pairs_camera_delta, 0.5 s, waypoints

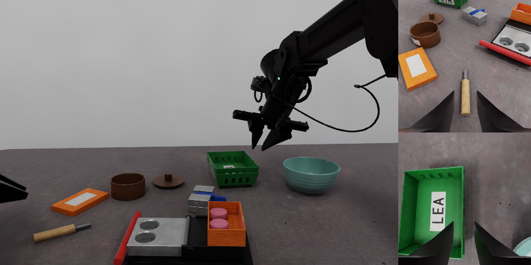R 138 31 801, -24 72 64, 97 17 17, 22. L -281 93 539, 73 37 57, 54 20 -82, 24. Camera 307, 0 -97 -23

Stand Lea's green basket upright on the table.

R: position x=-4 y=-2 z=+1 rotation rx=+0.5 ry=-0.8 rz=+1.3 | L: position x=+0 y=+0 z=+0 rotation rx=+0.0 ry=+0.0 rz=-0.1 grip=+1
